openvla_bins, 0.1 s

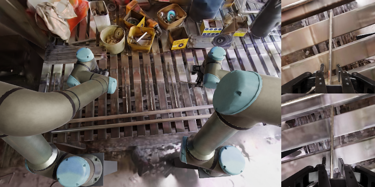R 368 -67 1072, 1 39 92, 19 -90 38, 31. L -267 -64 1067, 0 39 92, -27 89 -38, 30. Camera 976, 0 -39 -92

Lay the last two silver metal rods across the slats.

128 128 128 128 128 128 0 128 128 128 128 128 128 1
